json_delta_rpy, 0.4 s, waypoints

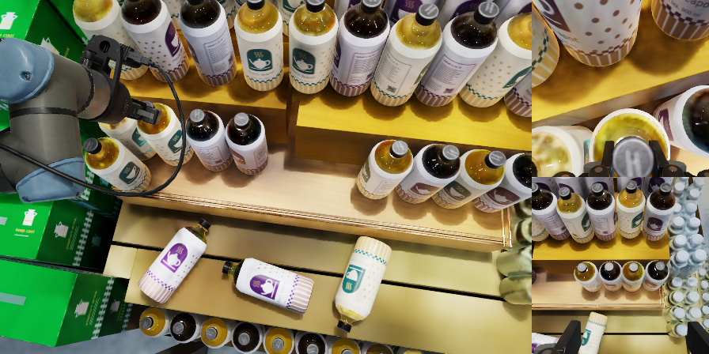R 380 -365 703, 48 1 -88, 0 -100 -2, 88. L 580 277 324, 36 -10 -93, -25 -97 1, 32. Camera 271 -47 953, 31 11 -95, 15 -99 -6

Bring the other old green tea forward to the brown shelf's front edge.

{"left": {"position": {"x": -32.1, "y": 0.0, "z": -1.4}, "rotation": {"roll": 0.1, "pitch": -0.4, "yaw": -0.1}, "grip": 0.00}}
